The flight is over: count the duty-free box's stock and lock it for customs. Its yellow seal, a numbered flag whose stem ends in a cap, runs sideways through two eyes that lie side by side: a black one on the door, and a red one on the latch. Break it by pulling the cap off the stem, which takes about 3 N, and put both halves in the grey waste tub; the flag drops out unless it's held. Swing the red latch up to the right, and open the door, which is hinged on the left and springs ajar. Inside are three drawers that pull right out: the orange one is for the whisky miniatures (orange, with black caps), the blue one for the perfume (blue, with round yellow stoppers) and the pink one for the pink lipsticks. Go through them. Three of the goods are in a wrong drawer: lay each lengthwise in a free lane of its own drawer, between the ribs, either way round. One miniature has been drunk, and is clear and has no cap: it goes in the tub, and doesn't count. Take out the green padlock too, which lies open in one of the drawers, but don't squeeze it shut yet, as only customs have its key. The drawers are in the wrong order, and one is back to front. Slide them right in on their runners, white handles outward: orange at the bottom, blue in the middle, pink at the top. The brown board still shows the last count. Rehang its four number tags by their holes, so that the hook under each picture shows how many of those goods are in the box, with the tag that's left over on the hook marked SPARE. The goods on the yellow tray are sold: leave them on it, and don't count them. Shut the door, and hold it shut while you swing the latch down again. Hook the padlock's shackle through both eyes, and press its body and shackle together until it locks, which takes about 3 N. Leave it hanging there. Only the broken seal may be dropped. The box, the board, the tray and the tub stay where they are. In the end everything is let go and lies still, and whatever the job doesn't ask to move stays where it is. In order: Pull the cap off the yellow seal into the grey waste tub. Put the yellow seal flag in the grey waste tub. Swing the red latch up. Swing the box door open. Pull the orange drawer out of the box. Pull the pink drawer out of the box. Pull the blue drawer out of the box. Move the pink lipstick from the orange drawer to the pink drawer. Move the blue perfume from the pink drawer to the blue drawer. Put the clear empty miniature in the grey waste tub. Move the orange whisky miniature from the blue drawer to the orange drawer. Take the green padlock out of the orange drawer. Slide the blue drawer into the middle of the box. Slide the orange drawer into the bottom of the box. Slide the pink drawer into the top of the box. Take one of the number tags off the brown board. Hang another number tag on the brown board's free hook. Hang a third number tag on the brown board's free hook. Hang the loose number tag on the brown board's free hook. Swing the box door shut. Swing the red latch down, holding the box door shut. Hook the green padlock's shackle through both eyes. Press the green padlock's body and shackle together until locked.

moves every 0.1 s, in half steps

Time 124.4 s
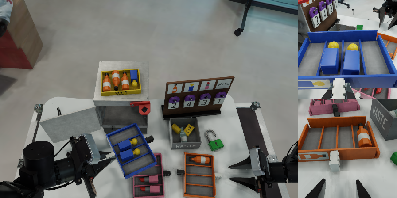C555 R565694313408537511512502599034 L480662315583534545548500412012

R487498481509490519500 L517464519506454496490
R491494489503496512500 L511468517508454494490
R492492492500500508500 L509468517508454494490
R492490494496502506500 L507468516510454493490
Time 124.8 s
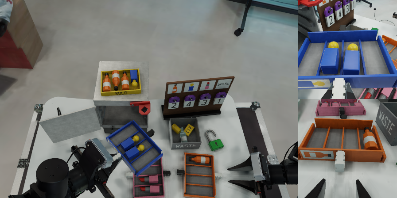C555 R565694312406533509508498600034 L484661313569535563567501425012

R492490494496502506500 L503468516510452493490
R494490496496502506500 L501470516509452490490
R494492496496502506500 L501472516509450490490
R494492496496502506500 L499478514509448490490
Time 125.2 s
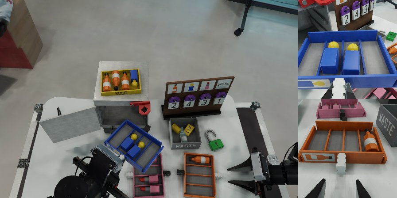C555 R564694311406532509509499600034 L485661312552535578582503443012

R496496498 L495482512509446490490
L489490513509446490490
L485496513507446490490
L479504513506448492490
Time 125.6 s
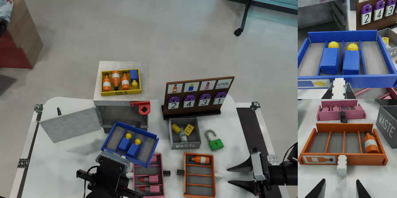C555 R564693311405531509509500600034 L485663313529534589595504468012

L475510513506448494490
L475512513506452494490
L479510511508456494490
L487502509506466492490
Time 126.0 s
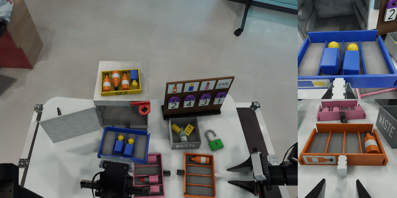C555 R564693311405531509509500600034 L484668314508534594599503490012

L493494510506476492490
L494486508508484492490
L490484507510488497490
L490482507510488497490
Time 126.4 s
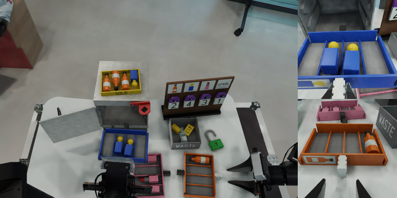C555 R564693311405531509509500600034 L484670314505535593600501494012

L490480507510488497490
L492480508510488497490
L492480508510490499490
L492484504508492498490
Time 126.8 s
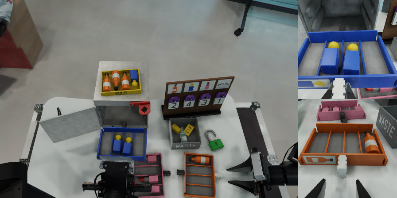C555 R564693311405531509509500600034 L483668314502533595600501498012

L496490502504496498490
L498494502
L500496502
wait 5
L503498510
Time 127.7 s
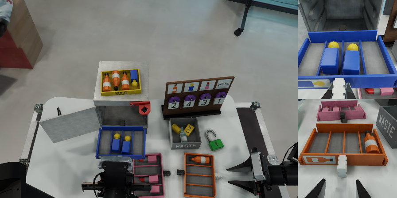C555 R564693311405531509509500600034 L483667315501531595600500499012

L507494520502500496490
L509496527
L509500527
L509504527500506502490
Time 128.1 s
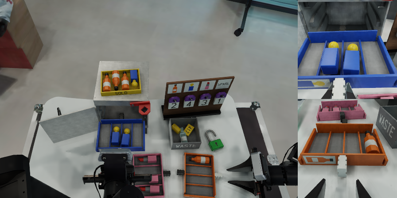C555 R564693311405531509509500600034 L483666320499529596600498501012

L509504527500506502490
L509504527498506502490
L508504528498506500490
L511506527498506500490
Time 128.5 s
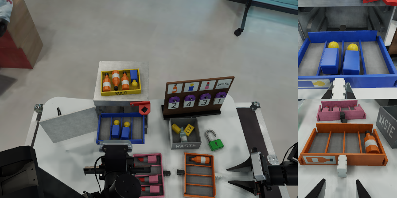C555 R564693311405531509509500600034 L482666326499529596600499501012

L511504527498506500490
L509504527498504502490
L504506528
L503506518
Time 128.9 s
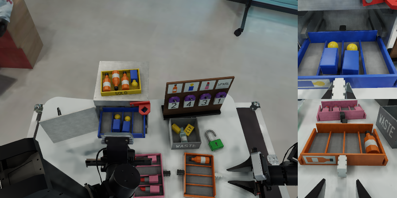C555 R564693311405531509509500600034 L483666331500529596600500501012

L504504506
L504502500
hold
hold
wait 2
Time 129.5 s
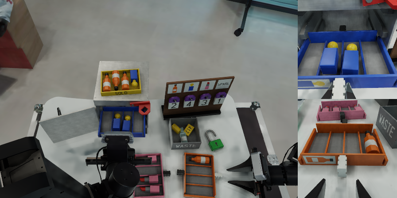C555 R564693311405531509509500600034 L483667331500529596600500500012

hold
L505502516
L508500532500504498490
L509498549
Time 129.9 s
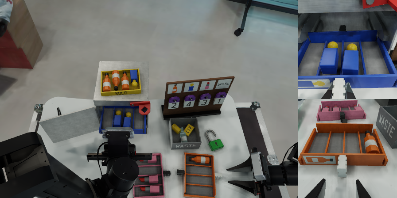C555 R564693311405531509509500600034 L483667335501530595600499500012

L507498556
L505500560500504502490
L505500560
L505500554
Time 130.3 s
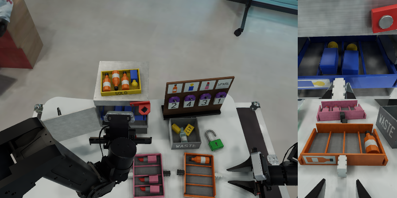C555 R564693311405531509509500600034 L483667347501530595600500499012

L503498550
L502498538500500500490
L500498530
L499500516
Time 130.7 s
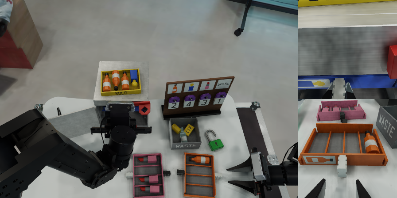C555 R564693311405531509509500600034 L483667354500530596600500500012

L502500506
L502500502500498500515
L502500500500498500515
L500500500500500500512
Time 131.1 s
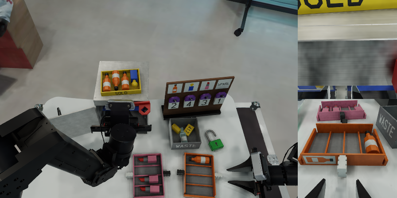C555 R564693311405531509509500600034 L483666355500529596600500501025

hold
hold
hold
hold
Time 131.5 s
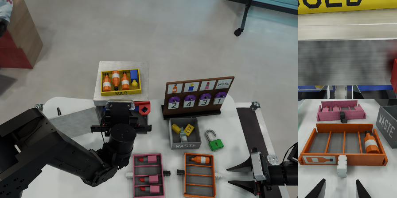C555 R564693311405531509509500600034 L483666355500529596600499500025

hold
hold
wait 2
R488506505502502500500 L497498482500498500500
R477510513504504498500 L494496464500496500500
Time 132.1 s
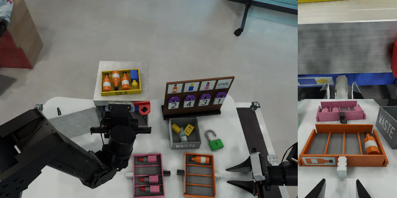C555 R562694311405530510510500600034 L483667353500530595600500500025

R467514514 L498492454
R465516514 L502492454500500498500
R470512506500500500500 L500496472
R474508503500498500500 L498496492
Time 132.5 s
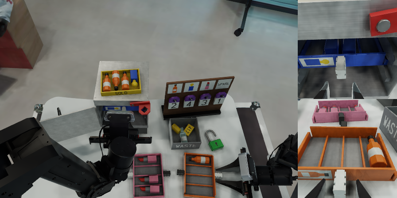C555 R556696312405530509509500600034 L483667346501530595600500499025

R486504501 L496496500
R496502504 L498496500
R502500506 L498496500
R502500504 L498496500
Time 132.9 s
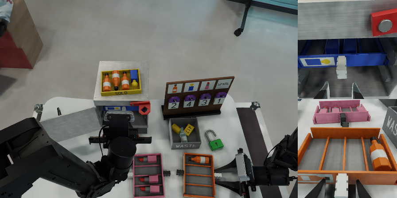C555 R554696311405530508509500600034 L483666346501530595600500499025

R502500504
R502500504
R502500504
hold
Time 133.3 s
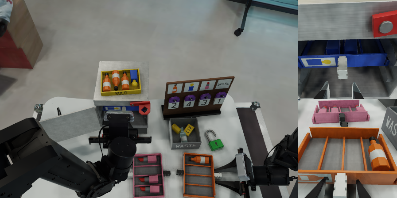C555 R554696312405531509509500600034 L483666346500530595600500500025

hold
hold
R500500502500500500467 L502504496498512506500
R500500500500500500467 L506510492493524512500
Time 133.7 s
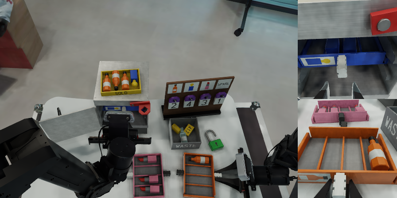C555 R554696312405531509509499600015 L483667345504531595600501496025

R500500500500500500482 L503512486489540519500
R500500500500500500489 L495512480487550525500
R500480500498500500489 L486516471486556529500
R498462500496502502489 L484518465486560529500
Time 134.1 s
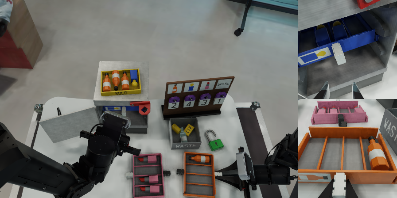C555 R554694312405531509509499600012 L480668341525541588593514467025

R488452493498502502490 L480520457491562526500
R477452487500504502490 L479520451493564522500
R458460492502502502490 L475522445493562518500
R444468499 L473520440493562516500
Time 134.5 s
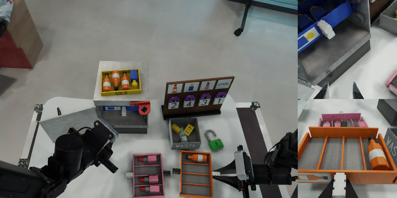C555 R549686310406532509509498600012 L474671333549550572573522435025

R438472505504500504490 L471524436493562512500
R435470511502498506490 L472524432495562510500
R439472515502498504490 L474522430496560506500
R443472515500498504490 L474518432494558500500
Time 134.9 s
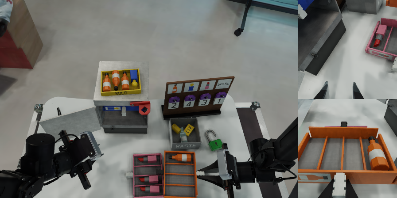C555 R537682309406533506505496600012 L466675323567555550546522414025

R447472515 L475516437492554494505
R447472515500498504490 L479512439493552488505
R439470517 L485508447491546477500
R435470519502498502490 L489506451488540471500
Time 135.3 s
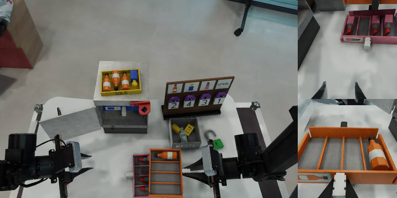C555 R526678309405532503503498600012 L461678315581552527522515404030

R427466524504504502490 L494504460486532465500
R422464528504508500490 L498500464484526461500
R418464534506520502490 L500498472486520463500
R418466536506528504490 L501496478488516467500
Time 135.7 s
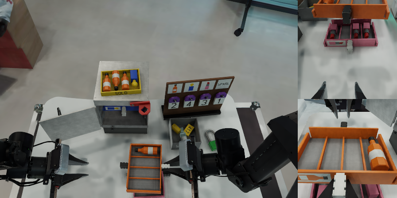C555 R511674311406533507507498600012 L459680312592539510509503400030

R426468534504540506490 L501498486493512478500
R434470534504548508490 L500498492497508484500
R446478531504552508490 L502494494499502490500
R458480530506552508490 L504490492497500490500
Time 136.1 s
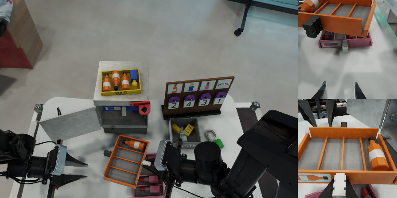C555 R499673313411534530532499595012 L458682311594535504504502400030

R468482528506552508490 L504490494496498492500
R475482527506554508490 L504490496496498492500
R479486525506554508490 L504490496496498492500
R485488523506554508490 L504490496496498492500
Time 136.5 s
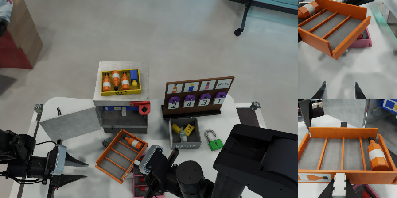C555 R494675314424535554558498582012 L458681311594533504504501400030

R489488521506554508490 L502492496496498494500
R489488519506554508490 L500496496
R493494518504554506490 L500498498
R495496516504554504490
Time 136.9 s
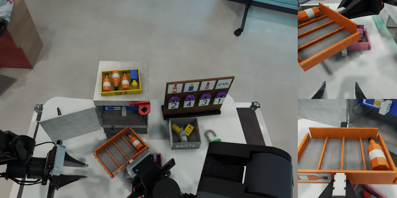C555 R491676315443535574579497562012 L458680310595531504505500400030

R495496514506554504490
R495498512506554504490
R497498512506554504490
R499498510506552504490
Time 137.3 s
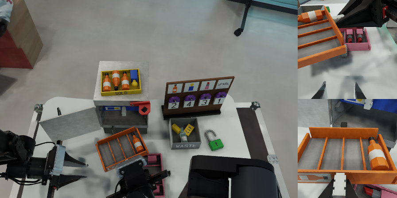C555 R488677316464534587592495540012 L458680310595531504505500400030

R499496510506550504490
R500496508506546504490
R500494506506540504490
R500492506508536504490
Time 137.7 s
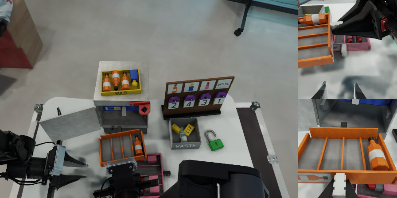C555 R485679316488535593599496515012 L458680310595531504505500400030

R502488506508530504490
R502486506510524505490
R498484506510520507490
R494482506512516509490
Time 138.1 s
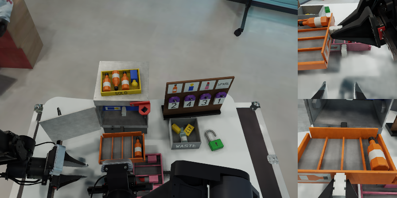C555 R484680316497536593600497505012 L458680310595531504505500400030

R498480504512512509490
R502478504514510505490
R502478506514508503490
R502478506514506503490
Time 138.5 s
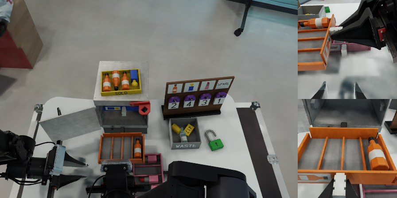C555 R483680316499537593600499502012 L458680310595531504505500400030

R502478506514506503490
R502476506514506503490
R502482504510504503490
R500488502506502502490
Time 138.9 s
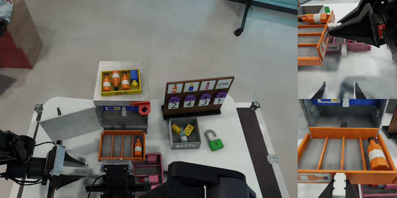C555 R483678317500532595600500500012 L458680310595531504505500400030

R500494502
R500496502
hold
hold
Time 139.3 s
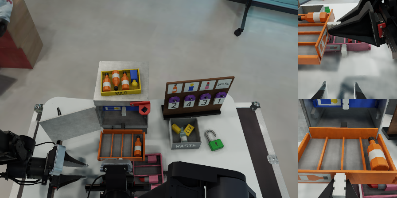C555 R483678317500531595600500500012 L458680310595531504505500400030

hold
R499498510
R497496522
R496498530
R496500530
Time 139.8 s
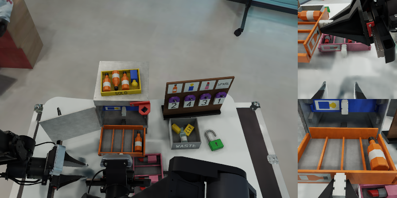C555 R483677321502530595600500498012 L458680310595531504505500400030

R494502530
R492504528498496502490
R492506530
R492508530496496502490
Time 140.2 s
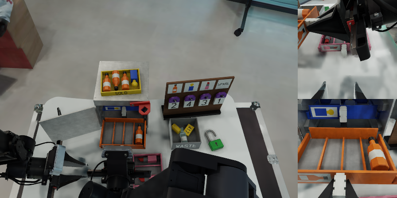C555 R484676327502529596600500498012 L458680310595531504505500400030

R496508530
R498510530496496498490
R497508520
R496504508
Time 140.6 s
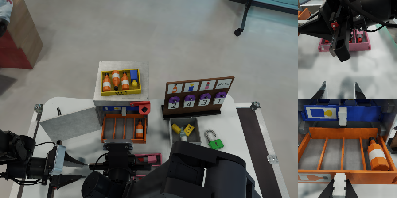C555 R484677331502530595600499498012 L458680310595531504505500400030

R496502502
R496502502
R496502502
R496502502
R496502502
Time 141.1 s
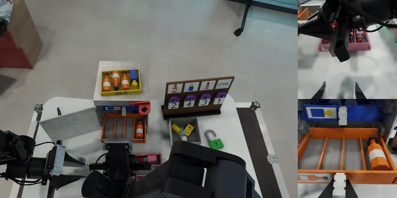C555 R484677331502530595600499499012 L458680310595531504505500400030

R496502500
hold
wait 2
R495502516500498502490
R492500534500496504490
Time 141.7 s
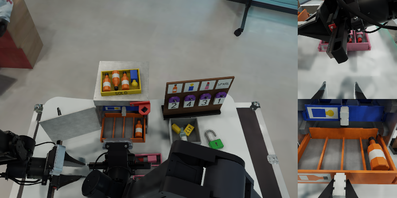C555 R484678333501530595600499499012 L458680310595531504505500400030

R491498550
R493496560
R495498560
R495498560
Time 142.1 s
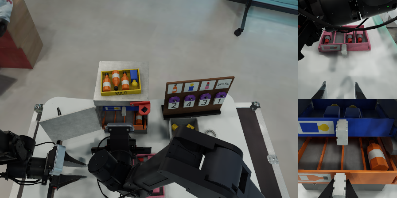C555 R484678345501530595600500499012 L458680310595531504505500400030

R495498556
R495500550500498500490
R498500538
R500500530500500498490
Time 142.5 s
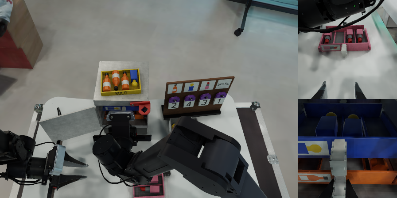C555 R484678354501531595600500499012 L458680310595531504505500400030

R499498516
R498498506
R498500500500500500515
R498500500500500500515
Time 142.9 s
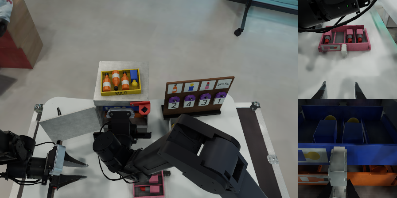C555 R484677355502530595600499499019 L458680310595531504505500400030

R498500500500500500512
hold
hold
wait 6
R503500484 L506504502504500500500
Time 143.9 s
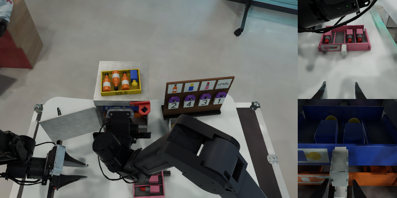C555 R484678355502530595600499499026 L458680310595531505505500400030

R506498468500502500500 L512508507510500499500
R506490458 L522512507514500499500
R506480460504500502500 L530514504514500501500
R528474469504496498505 L534516502510500501500
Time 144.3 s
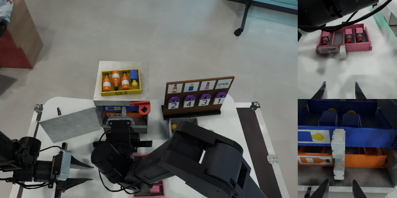C555 R485677348502530595600497499026 L462683309595531506504506400030

R547470475504492496505 L534516504508500500500
R571462488506490494507 L532518506502498500500
R582462496506488494506 L532518506498496500500
R592468509504486500508 L535520512496494502500
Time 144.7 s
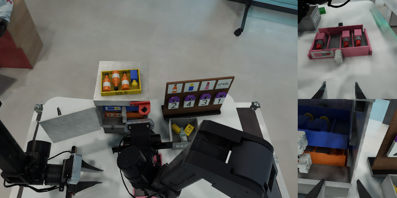C555 R501672344498528596600492505036 L470687308595530505504506400030

R595472517504486506505 L537520520498494502500
R595478523503484512506 L541520528498496502500
R595478529503484514500 L544522530
R595480525503486514505 L539520520498498502500
